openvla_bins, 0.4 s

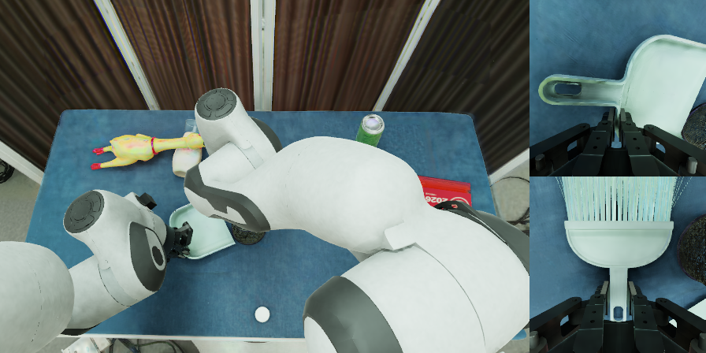R -66 3 909, 4 38 93, -19 91 -36, 19. L -188 169 834, 23 36 90, 76 -65 6, 5. Camera 873, -1 -38 -93

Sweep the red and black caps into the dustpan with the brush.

153 121 104 127 102 82 0 103 121 108 121 106 104 1
